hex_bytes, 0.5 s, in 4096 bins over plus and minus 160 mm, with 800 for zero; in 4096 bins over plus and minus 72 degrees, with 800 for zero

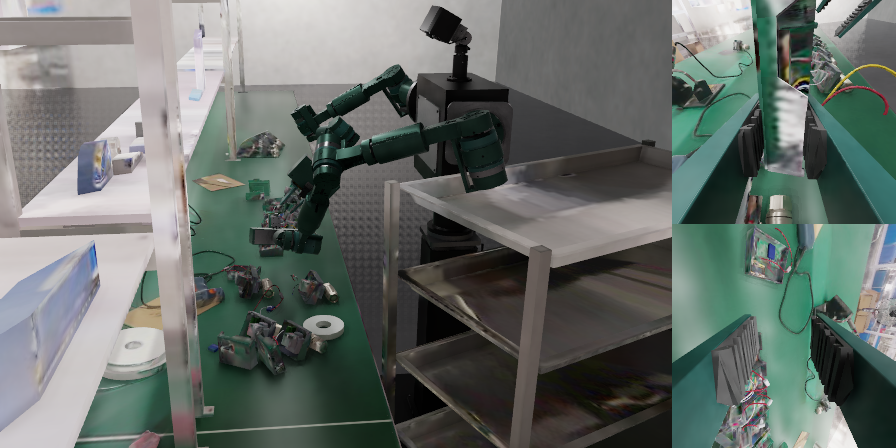R -155 678 2033, -70 71 -5, -71 -70 -4, 34. L -195 714 1868, -23 29 93, 97 11 20, 22. Camera 891, 0 34 94, 100 0 0

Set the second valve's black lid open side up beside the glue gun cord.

80080080080080080096081591A6CA76A86378CFFF
